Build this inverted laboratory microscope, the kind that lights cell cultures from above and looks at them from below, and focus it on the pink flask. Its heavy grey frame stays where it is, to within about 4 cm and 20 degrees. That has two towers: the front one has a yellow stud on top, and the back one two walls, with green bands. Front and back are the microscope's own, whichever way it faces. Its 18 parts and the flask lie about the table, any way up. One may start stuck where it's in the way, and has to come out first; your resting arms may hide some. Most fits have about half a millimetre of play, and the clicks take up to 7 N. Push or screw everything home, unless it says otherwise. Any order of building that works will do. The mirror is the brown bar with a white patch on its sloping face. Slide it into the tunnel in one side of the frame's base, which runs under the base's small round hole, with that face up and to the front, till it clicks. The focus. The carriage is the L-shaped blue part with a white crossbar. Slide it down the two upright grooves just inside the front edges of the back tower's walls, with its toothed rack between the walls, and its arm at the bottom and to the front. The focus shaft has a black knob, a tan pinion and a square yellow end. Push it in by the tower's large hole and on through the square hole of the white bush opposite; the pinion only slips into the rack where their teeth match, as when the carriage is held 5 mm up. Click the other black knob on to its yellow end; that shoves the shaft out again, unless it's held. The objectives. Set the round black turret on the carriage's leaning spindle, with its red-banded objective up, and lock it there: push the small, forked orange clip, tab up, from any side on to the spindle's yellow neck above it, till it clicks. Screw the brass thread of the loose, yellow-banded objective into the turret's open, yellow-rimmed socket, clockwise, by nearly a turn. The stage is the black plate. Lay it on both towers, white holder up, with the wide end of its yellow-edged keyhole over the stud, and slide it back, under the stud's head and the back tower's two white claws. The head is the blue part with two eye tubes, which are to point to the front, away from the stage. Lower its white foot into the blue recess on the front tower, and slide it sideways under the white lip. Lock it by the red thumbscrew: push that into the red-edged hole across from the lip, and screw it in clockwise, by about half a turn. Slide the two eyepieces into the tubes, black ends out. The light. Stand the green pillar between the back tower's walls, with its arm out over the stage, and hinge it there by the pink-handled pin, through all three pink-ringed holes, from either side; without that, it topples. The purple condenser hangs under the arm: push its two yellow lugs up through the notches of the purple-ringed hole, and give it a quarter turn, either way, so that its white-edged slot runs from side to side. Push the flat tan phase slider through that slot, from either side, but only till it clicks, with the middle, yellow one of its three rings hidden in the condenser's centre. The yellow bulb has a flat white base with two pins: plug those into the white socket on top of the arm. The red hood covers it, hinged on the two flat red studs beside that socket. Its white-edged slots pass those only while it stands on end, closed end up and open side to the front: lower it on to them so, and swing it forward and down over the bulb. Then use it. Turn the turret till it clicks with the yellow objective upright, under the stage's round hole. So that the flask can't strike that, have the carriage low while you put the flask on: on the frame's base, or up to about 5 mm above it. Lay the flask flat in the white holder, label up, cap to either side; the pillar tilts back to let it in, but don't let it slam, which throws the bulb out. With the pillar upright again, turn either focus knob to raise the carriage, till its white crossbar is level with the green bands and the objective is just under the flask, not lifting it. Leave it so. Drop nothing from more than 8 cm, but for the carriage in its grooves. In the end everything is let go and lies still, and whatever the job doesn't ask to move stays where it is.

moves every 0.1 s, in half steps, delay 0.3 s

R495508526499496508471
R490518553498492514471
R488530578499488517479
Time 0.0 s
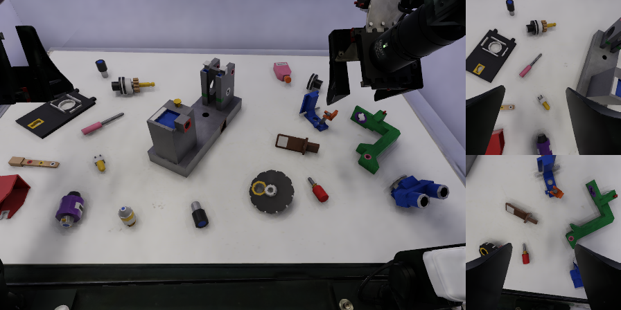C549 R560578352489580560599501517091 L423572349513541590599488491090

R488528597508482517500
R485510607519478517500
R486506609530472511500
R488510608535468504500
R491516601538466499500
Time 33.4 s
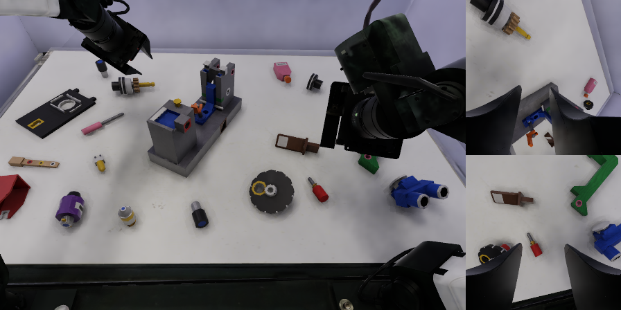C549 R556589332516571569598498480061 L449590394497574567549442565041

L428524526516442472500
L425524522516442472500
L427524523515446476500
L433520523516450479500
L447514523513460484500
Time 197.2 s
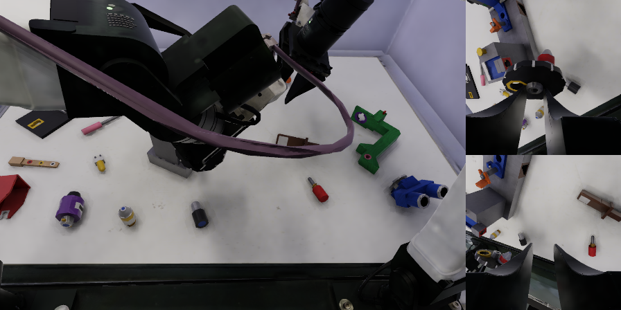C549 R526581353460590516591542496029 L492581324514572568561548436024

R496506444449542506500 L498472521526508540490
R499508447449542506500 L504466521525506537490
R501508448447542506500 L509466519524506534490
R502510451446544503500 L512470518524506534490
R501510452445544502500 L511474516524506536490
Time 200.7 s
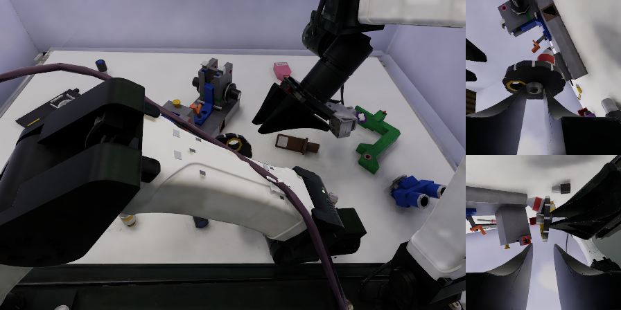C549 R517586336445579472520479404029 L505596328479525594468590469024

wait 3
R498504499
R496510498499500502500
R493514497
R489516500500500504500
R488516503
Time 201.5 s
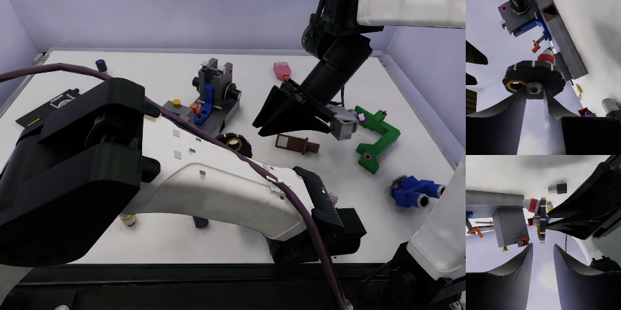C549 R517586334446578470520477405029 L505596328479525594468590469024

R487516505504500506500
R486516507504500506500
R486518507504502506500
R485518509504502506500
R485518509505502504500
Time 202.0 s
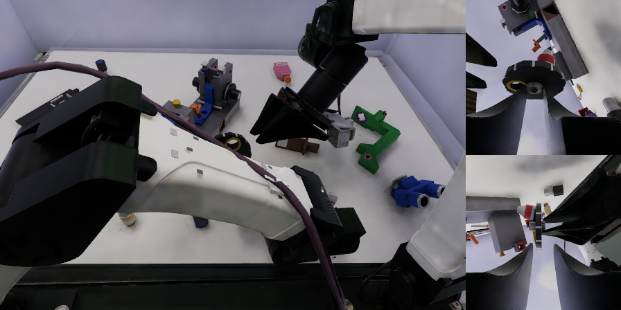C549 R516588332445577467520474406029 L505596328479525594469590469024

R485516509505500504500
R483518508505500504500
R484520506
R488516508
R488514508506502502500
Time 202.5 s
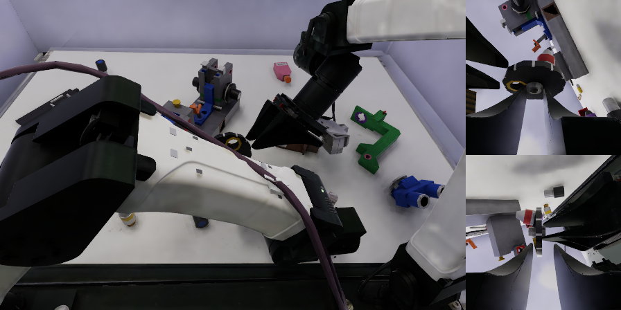C549 R514591331444576467520474406029 L505596328479525594469590469024

R489512510506502502500
R490510509506502502500
R492506509506500502500
R495502511507500503500
R495502511506500502500
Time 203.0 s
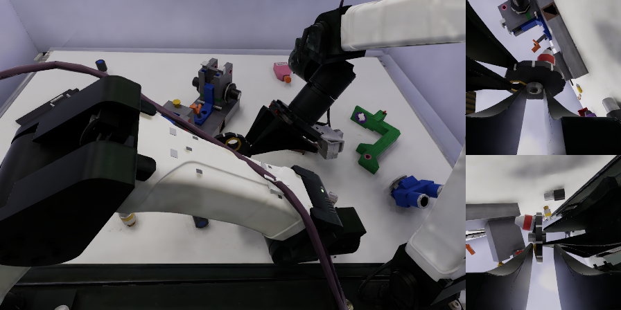C549 R512594330444575466520473406029 L505596328479525594469590469024

R495502511506500502500
R495502511506500502500
R496502509506500502500
R497500507
R498500506
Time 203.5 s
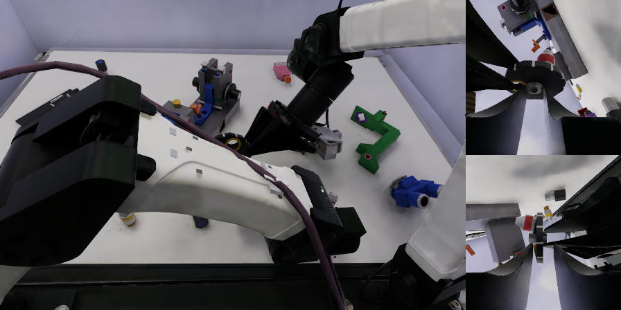C549 R512594331444576467520474406029 L505596328479526594469590468024

hold
hold
R500500500500500500471
R500498500500500500471
R500498500500500500482
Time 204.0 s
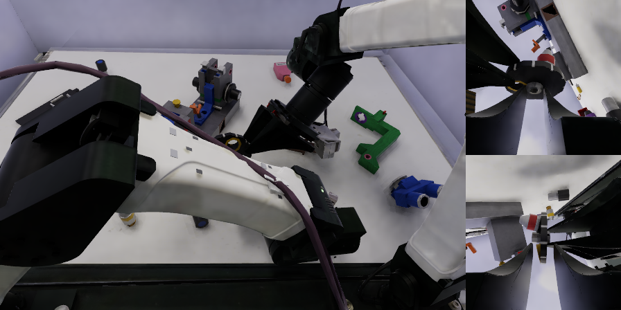C549 R511594332443576468521476405029 L505596328479526594469590468024

R500500500500500500492
R500500500500500500492
R500500500500500500492
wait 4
L500500500502500501520
L500500500502500501520
L500500500502500501519
hold
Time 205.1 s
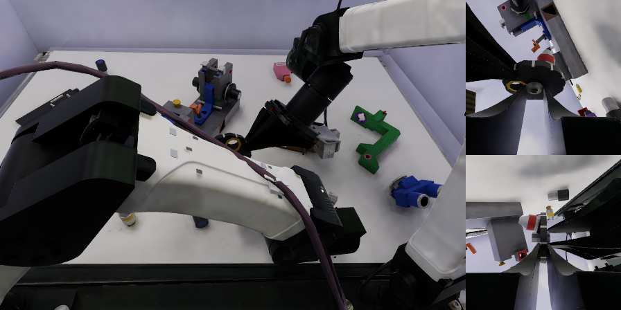C549 R511594332443576468521476405009 L505596328479526594469590468024

hold
hold
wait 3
L503496488
L505494478
L507492473
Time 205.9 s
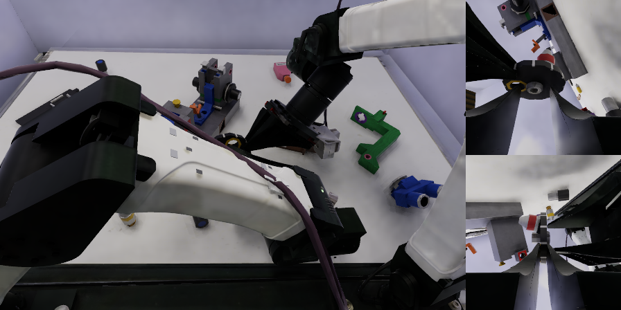C549 R511594332443576468521476405009 L505596328479526594469590469043

L510494476
L507498483498498499500
L504500486
L504500486
L505502483
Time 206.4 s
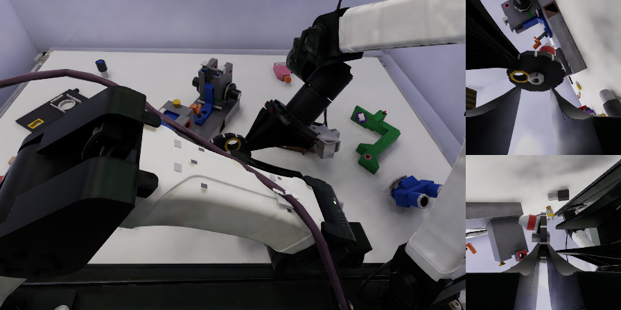C549 R511594332443576468521476405009 L506594323480525595469590470043

L506504481
L504506486
L501508492
L501508498
L503510499
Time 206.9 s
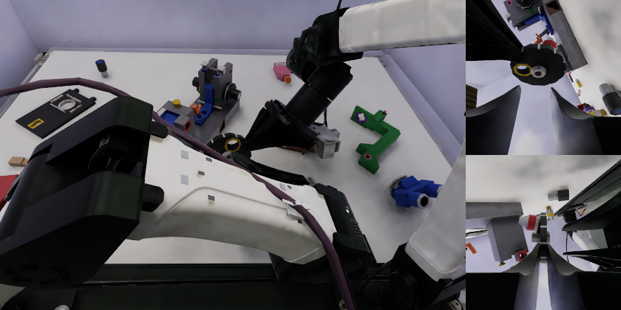C549 R511594332443576468521476405009 L506593321480524595470591471043

L503510499
L503512499
L500512500
L500510500
L498506499
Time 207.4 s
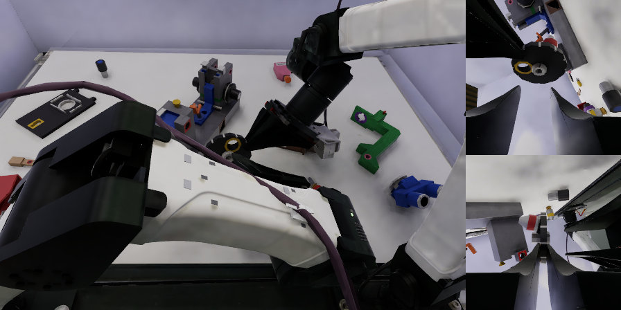C549 R511594332443576468521476405009 L506593320480524595469591471043

hold
hold
hold
hold
hold
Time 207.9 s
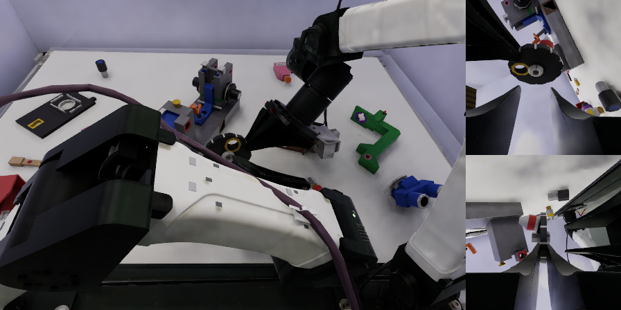C549 R511594332443576468521476405009 L507594320479526594470590469043

R510486526509496499492
R519472552517492501492
R519472552517492501492
R533466560527488498492
R546466555530484496492
R546466550528482495492
R554464552535478495492
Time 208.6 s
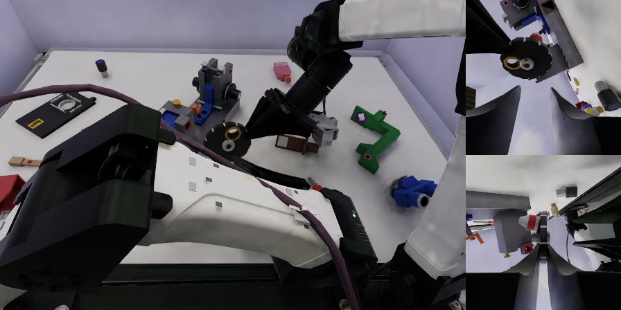C549 R512591338442577472523482404009 L506594320479526594470590468043

R561468546538474492492
R570468541543470490492
R574466541548468490492
R576470535549464488492
R576470531549464486492
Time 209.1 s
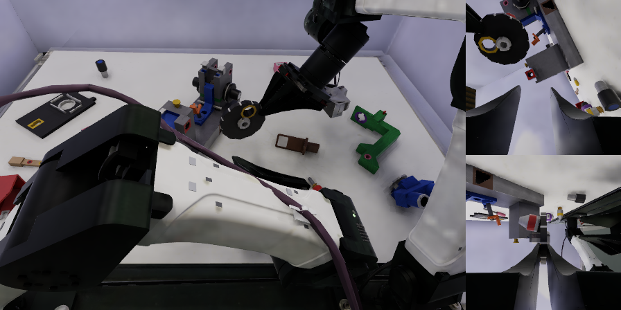C549 R520584349445582484533504406009 L506594320479526594470590468043

R575470528550462485492
R575470524551462483492
R576466522553462479492
R578460521555462478492
R579454519556462476492 L504494511497494492486
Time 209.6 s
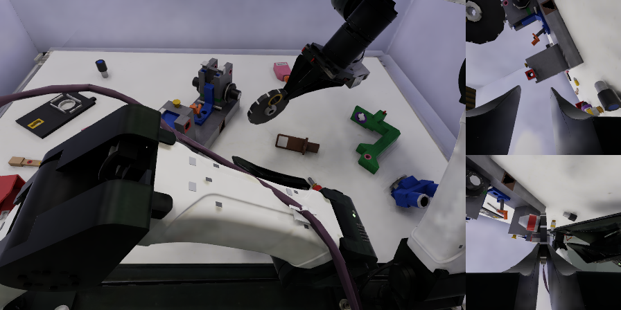C549 R531581354451587495548523415009 L506594320479526594470590468043

R581448520559462475492 L506492522492488483486
R581448520559462473492 L511486535486480472490
R581450520558462471492 L507486549483474464500
R583452520557462468492 L502488555477470462500
R584452523558462466492 L499494554475468461500
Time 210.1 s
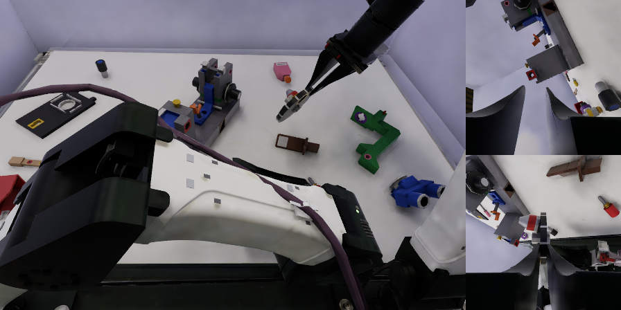C549 R543579356459591507566535434009 L508593321478528594474591467029

R585454526557462464492 L498498551475470463500
R587454525558464462492 L496500549474470460500
R587454525555464458492 L491506546474470460500
R589456521553464458492 L491506546474470458500
R588460518550466454492 L489506545474470458500
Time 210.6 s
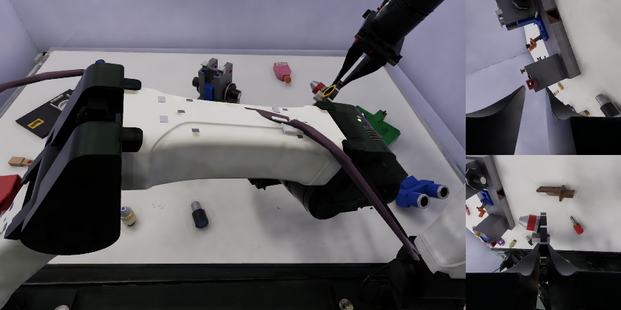C549 R555574357468592521583538459009 L509587332472544585505590456029

R589464516547466453492 L489506545475470457500
R589462516546468450492 L485506544473470456500
R588458518546470450492 L485506544473470456500
R582458518543474451492 L484508543474470454500
R577458518539476454492 L483508540474470454500
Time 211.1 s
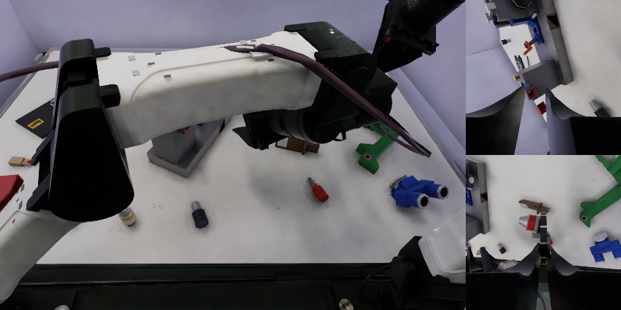C549 R568569357481590538596526487009 L506583343471563572538577448029

R566460520534482460492 L479512539471470455500
R559464521530486465492 L482508538473470451500
R545470522524492474492 L480510537473470451500
R536474522521496481492 L474512535470472454500
R530474522520500485492 L477510534472472453500
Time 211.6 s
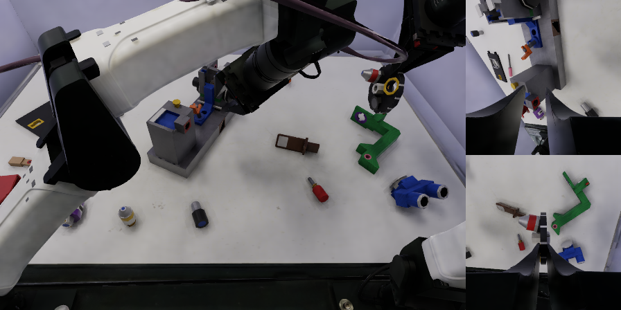C549 R577565356491587548600509504009 L501580353478578559566556450029

R528474521519502486492 L481506533473472451500
R526474520516502487492 L484512528473474456500
R525474517516502487492 L489514521474478458500
R523476517516502489492 L497512518479482463500
R516480513514502493492 L501508513482484466500
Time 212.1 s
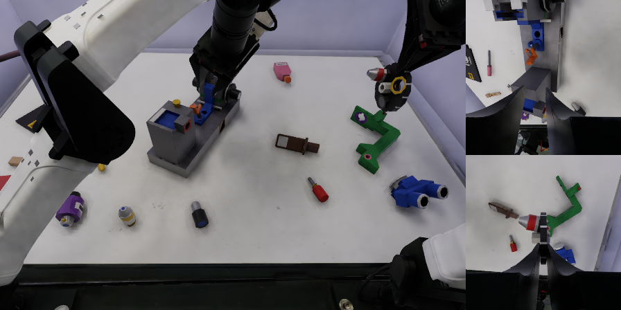C549 R579565356492586550600505507009 L492580361488589543585532458029

R509486510509502495492 L504504511485486470500
R501496507 L504502511488488473500
R498504504 L502500512489488476500
R497506501 L502500512491488476500
R496506500 L502498512492490479500
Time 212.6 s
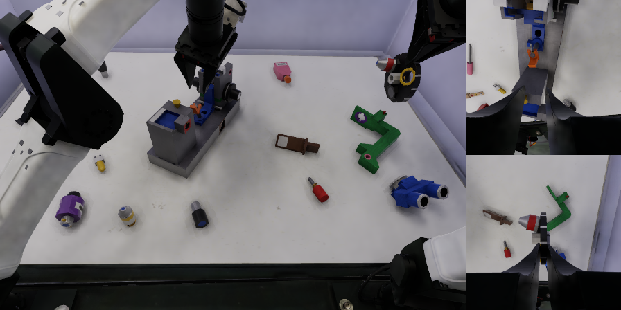C549 R582561358498582557600499506009 L488582363497595533593515465029

R496506500 L502498510493490480500
R496506500 L503498508493492482500
R497506501 L501498507493492482500
R500506500 L501500507493492482500
R500506500 L499500508495492482500
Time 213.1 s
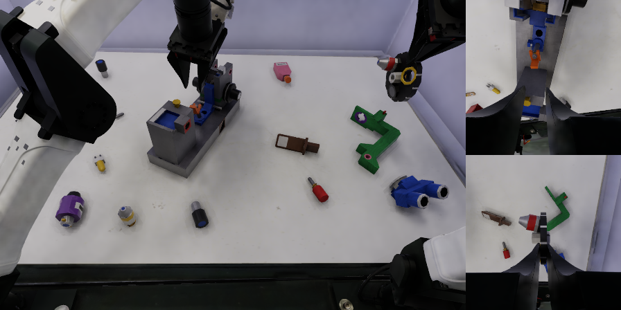C549 R583561358498582557600498506009 L486582365502596528595507470029

R500506500 L499500506494492484500
R498504499 L499500506494492484500
L503504503496492485500
L508496508502494481500
L510488511509494480500
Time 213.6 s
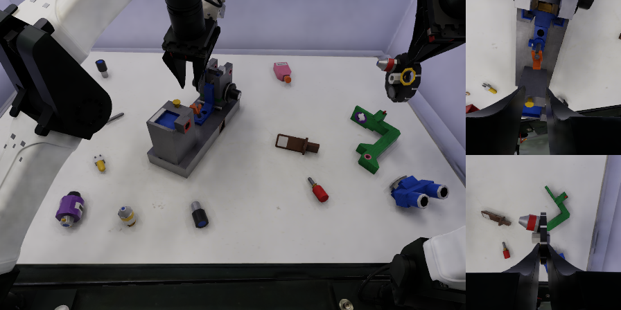C549 R583562359498583556600499506009 L484584365504597523596502473029

L518480519516496479500
L520480524516496479500
L518488523515498480500
L517494521512498483500
L513496516511498485500
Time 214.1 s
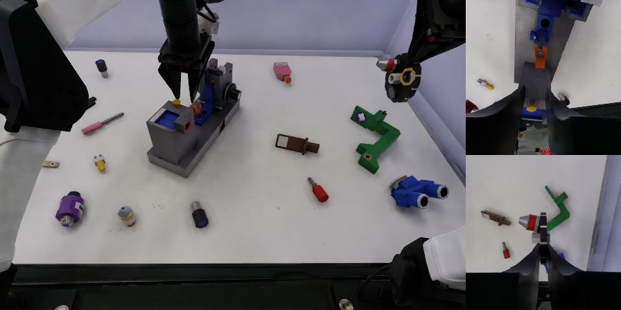C549 R583562359498583556600499506009 L481588363503599517597501475029

L515490520512498483500
L515490520512498483500
L515482520512498483500
L514478517511498485500
L513476516511498485500
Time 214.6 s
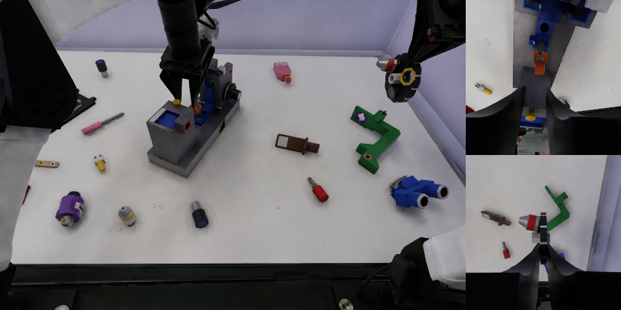C549 R583562359498583556600499506009 L482592363504598518597501475029

L512476514509498484500
L513476514509498484500
L512476512508498486500
L510476511507498488500
L508484508506498492500
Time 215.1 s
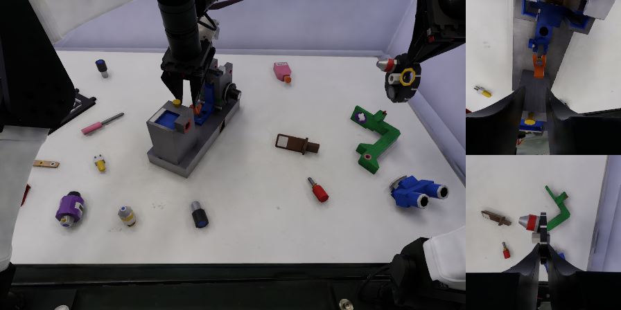C549 R583562359498583556600499506009 L482593364505598519597500476029

L506494502
L504504502
L500508500
L500508500
L500508500
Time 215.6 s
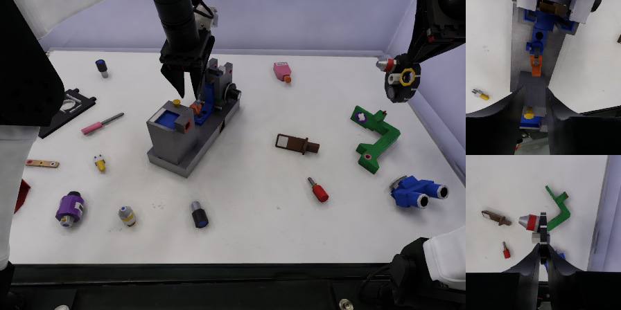C549 R583562359498583556600499506009 L483589366511597523597495476029

L498508499
L498508499
L500508500
L498508499
L500506500
L500506500
L500506500
L500506500
L500506500
L501506498
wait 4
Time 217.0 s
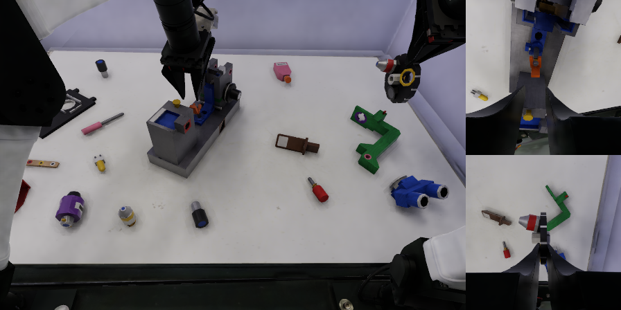C549 R583562358498583556600499506009 L484590366511597523597495477029

L500504500500498500500
L499508502501494498500
L498514504499492497500
L498518504499490497500
L499520508502492496500
L502522512503494497500
L502516512
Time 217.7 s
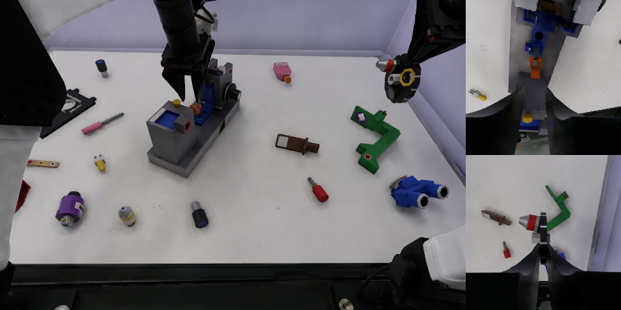C549 R583562358498583556600499506009 L483591365510597521598495479029

L503510514506498496500
L505510513506498496500
L502512510
L502508510
L502508510
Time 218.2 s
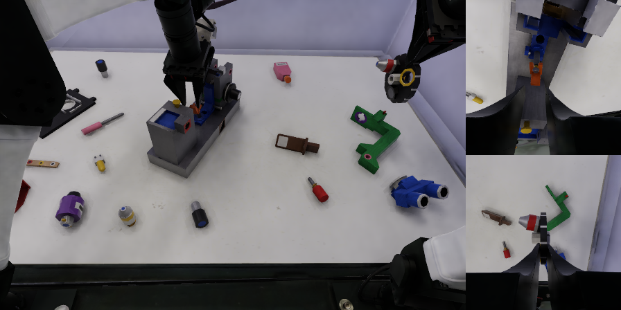C549 R583562358498583556600499506009 L484595366510597521598495480029

L501508509
L501510507
L499506506
L499502506
L499502506
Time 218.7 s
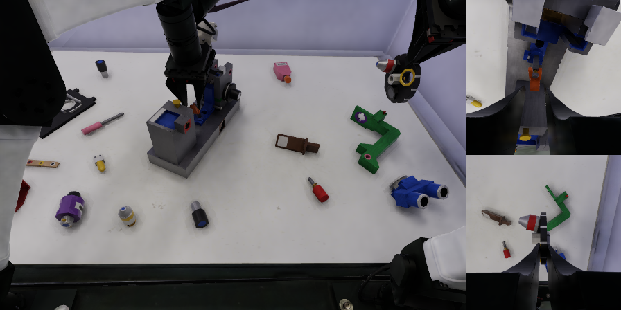C549 R583562358498583556600499506009 L484597366510597522598494480029

L498502506
L498502504
L498500504
L500494504
L500490504
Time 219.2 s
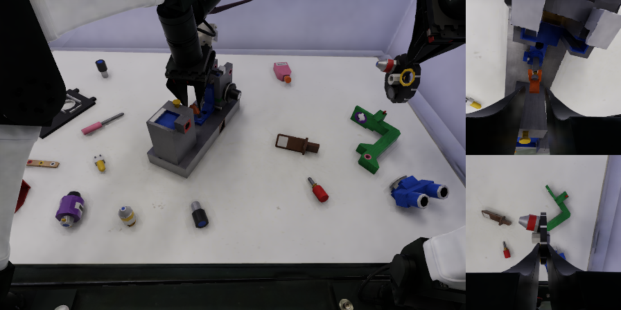C549 R583562358498583556600499506009 L484598367510597522598494480029

L501490503
L502490501
L500490500
L501490498
L501490498
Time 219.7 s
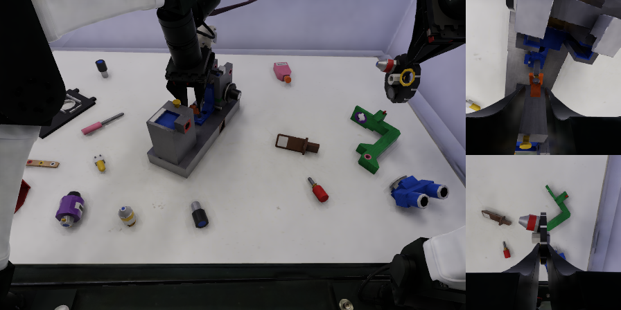C549 R583562358498583556600499506009 L484599367510597522598494481029

L501490498
L501492498
L501492498
L501492498
L500496500
L499500497
L499500497
L501500498
L499502497497500501470
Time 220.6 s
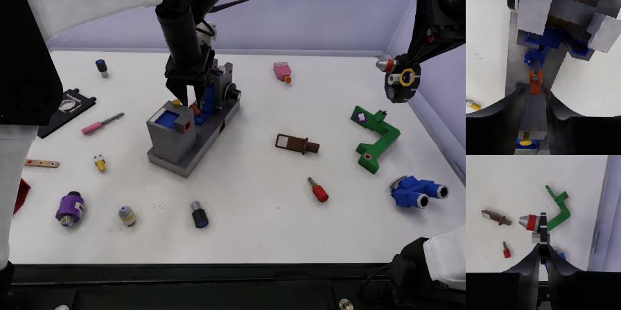C549 R583562358498583556600499506009 L484597368511597523598494481029

L498502499497500501470
L498502499497500501481
L500500500500500500487
L500500500500500500487
L500500500499500502487
hold
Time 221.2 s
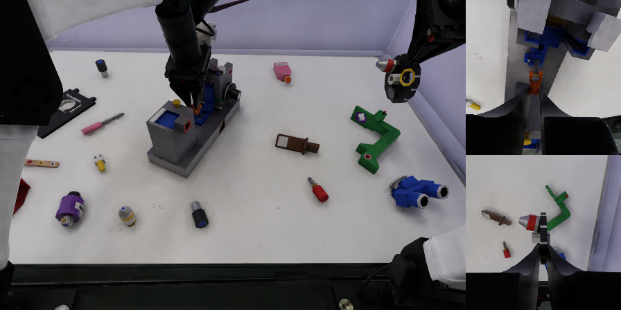C549 R583562358498583556600499506009 L484597367511597523598493481013

hold
hold
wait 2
L500506500
L500506500
L500506500
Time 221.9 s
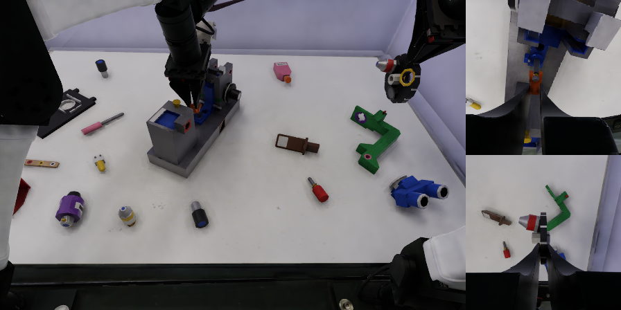C549 R583562358498583556600499506009 L484597367511597523598493481013

L500506500
L500506500
L500506500
L500506500
L500504500
L500504500
L500504500
L498504499
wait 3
L500502500501508503490
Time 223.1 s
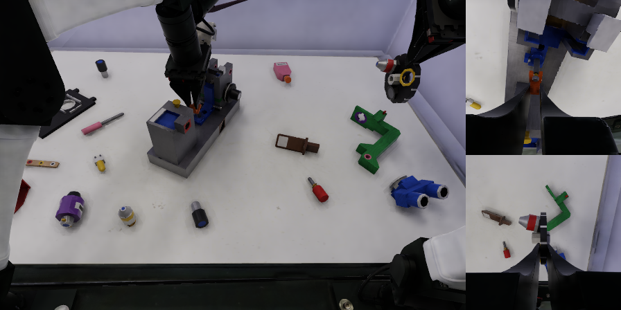C549 R582562358498583556600499506009 L484597367511597523598494481013

L500502500503518503490
L499502502503532508490
L497502503506544511490
L497502501505552513490
L497500503507556514490
L498500504506558516490
L498500504506560516490
L498500504508560517490
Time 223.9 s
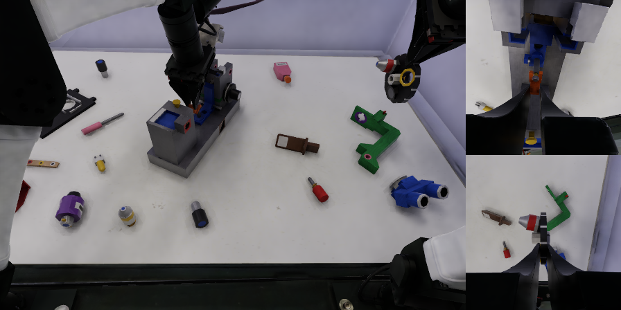C549 R583562358498583556600499506009 L484597368511597523594498465013

L498500504508562517490
L498500504508562517490
L498500504508562517490
L498500504508560517490
L497502501508560517490
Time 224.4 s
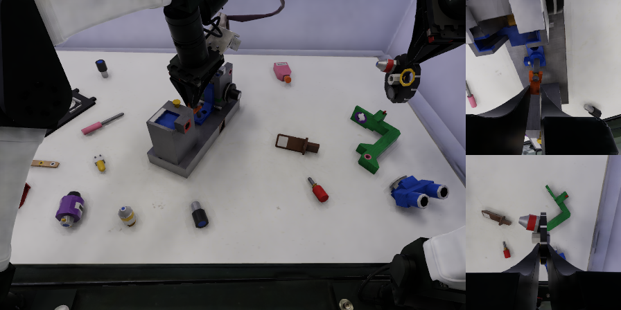C549 R583562358498583556600499506009 L484597368511597523576507435013

L497502503508560517490
L497502503508560517490
L498500504509560515490
L499498502510560513490
L499498502510562513490
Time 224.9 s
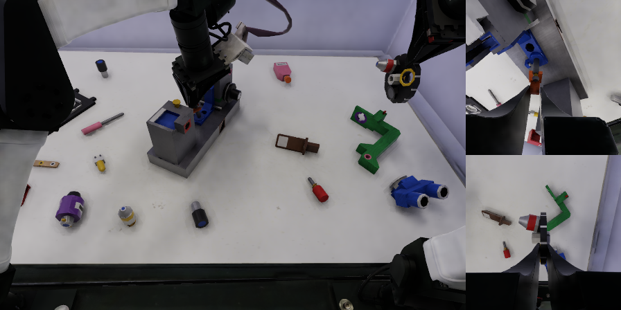C549 R583562358498583556600499506009 L484597368510597522550514414013

L499498502510562513490
L499498502510562513490
L501498503510560513490
L501498503510560513490
L501498503510560513490
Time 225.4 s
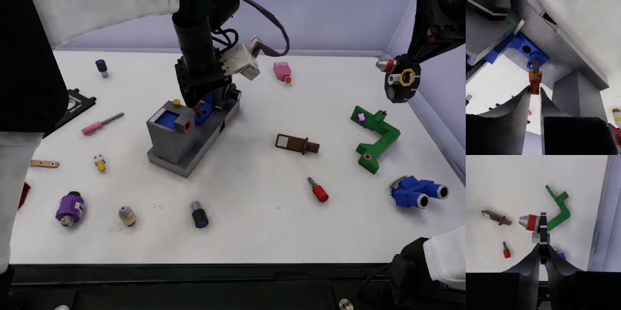C549 R582562358498583556600499506009 L484597368510597522521520404013

L502498501508560512490
L504498502508558512490
L504498502507550509490
L504498502508544508490
L504498500507532505490
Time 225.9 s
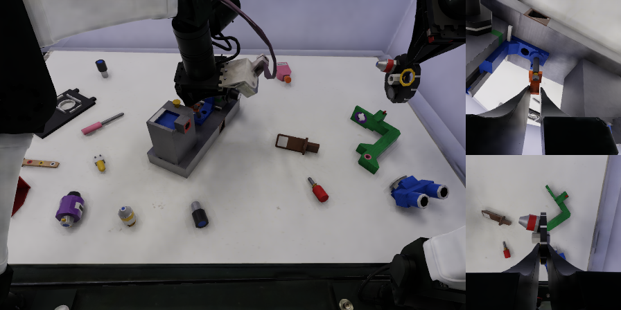C549 R582562358498583556600499506009 L483597368509597523488524404013

L504498500506522502490
L497500503504514500490
L489500506503510499490
L483500508503508497490
L479500508502506496490
